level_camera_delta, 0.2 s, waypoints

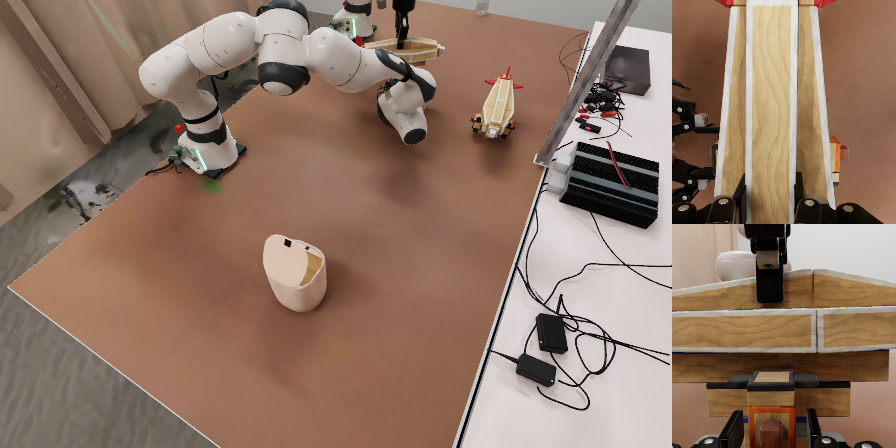R 210 722 1245, -1 0 100, 100 -1 1, 48. L 204 624 1306, 0 100 0, -2 0 100, 32. Camera 848, -3 78 62, 100 3 0

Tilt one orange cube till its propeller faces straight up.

R499498447501500501502 L500499500500492500468
